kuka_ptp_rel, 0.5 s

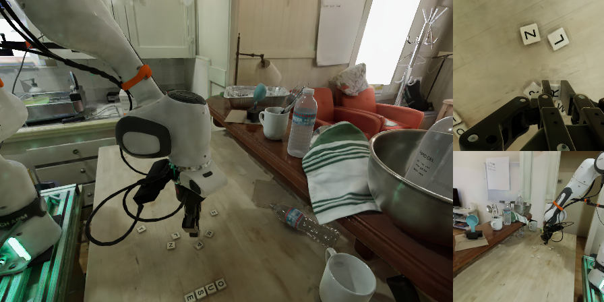R joints -15 5 -11 -149 3 154 -2, 396 -190 34, 1 1 -100, 46 89 1, 17. Camera 283 -593 477, 39 80 -46, 90 -43 3

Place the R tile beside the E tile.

PTP_REL {A1 -6.46, A2 1.01, A3 -1.65, A4 2.82, A5 0.12, A6 -1.69, A7 -49.25}
GRIP(0.0)
